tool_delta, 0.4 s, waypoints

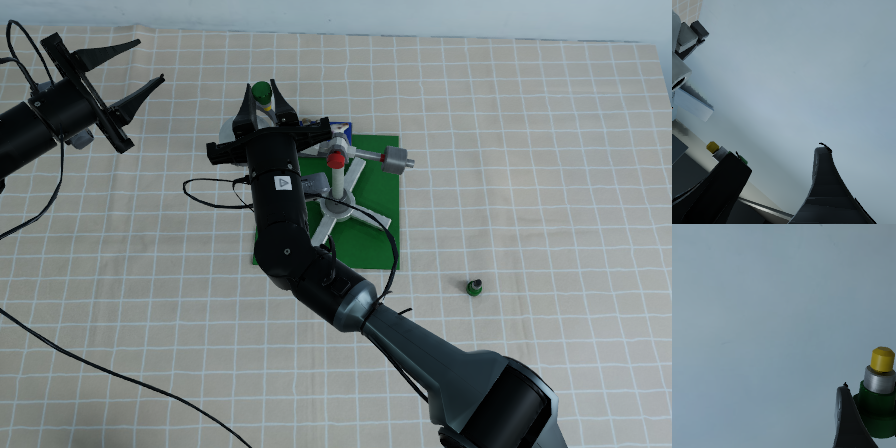R -87 590 426, -18 6 98, -98 11 -18, 23. L -230 562 448, 73 8 68, -44 -70 56, 42. Camera 927, 0 92 40, 100 0 0

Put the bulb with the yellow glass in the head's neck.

R534534525508500513477 L500500500500500500501
